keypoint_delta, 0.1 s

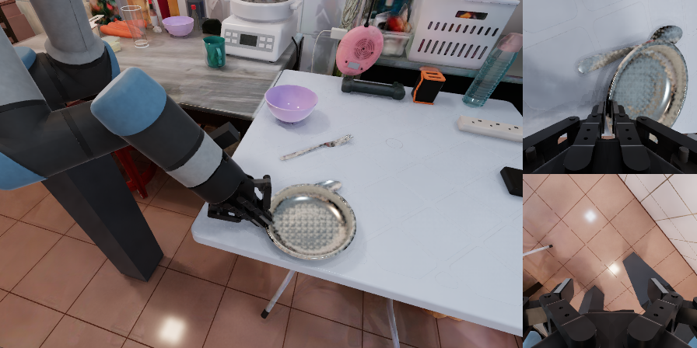R -371 138 -14, -1 100 0, -86 -1 -52, 85. L 8 389 270, 56 83 1, 83 -56 6, 8. Camera 439, 1 72 70, 100 -2 0

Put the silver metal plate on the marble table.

L500497501493505500506496501
